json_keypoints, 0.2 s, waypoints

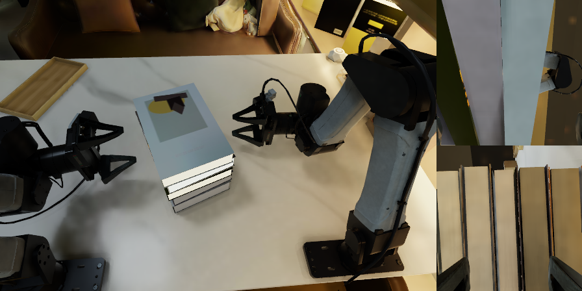R 312 -94 100, 5 100 -4, -2 -4 -100, 61. L 218 162 156, 22 -98 -2, 3 -1 100, 98. Camera -81 -2 567, 58 -7 -81, -8 -100 3
{"right": {"points": [305.2, -213.8, 105.7, 312.4, -92.3, 140.7, 310.9, -95.8, 60.0]}, "left": {"points": [192.0, 279.6, 158.3, 219.6, 161.6, 214.9, 216.0, 163.3, 96.8]}}

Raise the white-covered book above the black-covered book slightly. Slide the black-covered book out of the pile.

{"right": {"points": [312.3, -202.2, 103.6, 310.9, -81.8, 142.4, 310.1, -82.6, 62.4]}, "left": {"points": [189.4, 275.2, 157.1, 211.2, 157.1, 216.2, 209.1, 156.8, 98.0]}}
